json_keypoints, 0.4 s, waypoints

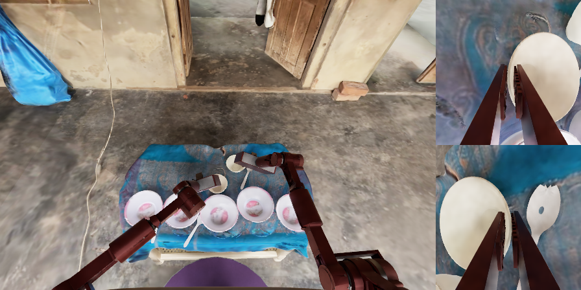R 639 -139 45, 45 24 -86, -17 -92 -34, 6. L 531 41 47, 46 -24 -86, 16 -93 34, 6. Base. Camera 105 -1 904, 61 -1 -79, 0 -100 1
{"right": {"points": [584.7, -167.5, 148.4, 641.2, -127.1, 49.8, 636.9, -150.8, 40.9]}, "left": {"points": [475.9, 70.1, 150.2, 532.6, 29.2, 51.9, 528.6, 53.4, 42.9]}, "base": [0.0, 0.0, 0.000]}

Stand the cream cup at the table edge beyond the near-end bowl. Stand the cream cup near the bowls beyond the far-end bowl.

{"right": {"points": [585.4, -169.3, 166.0, 641.9, -131.7, 66.5, 638.7, -150.2, 59.7]}, "left": {"points": [475.6, 72.5, 164.8, 531.8, 34.2, 65.4, 528.7, 52.7, 58.5]}, "base": [-0.1, 0.1, 0.000]}
